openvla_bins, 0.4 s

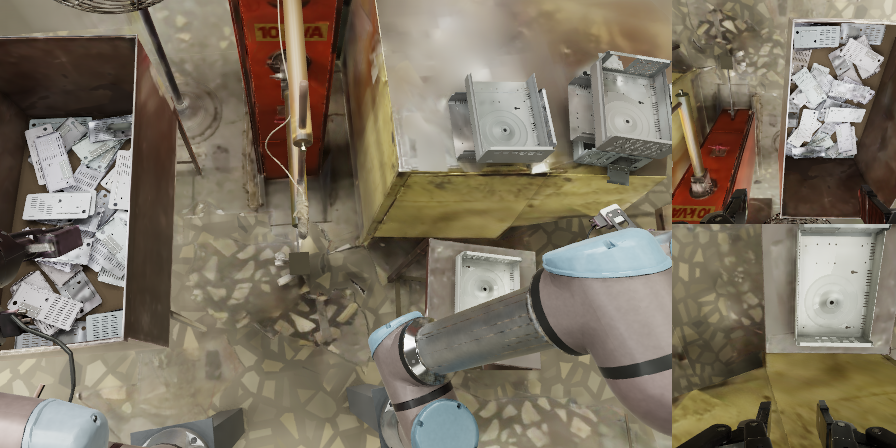R 614 58 1124, -5 2 100, -99 -13 -5, 39. L -403 14 618, -16 -19 97, -98 12 -14, 88. Camera 1165, 9 -30 -95

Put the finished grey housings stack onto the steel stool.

143 72 107 128 128 128 115 128 128 128 128 128 128 255
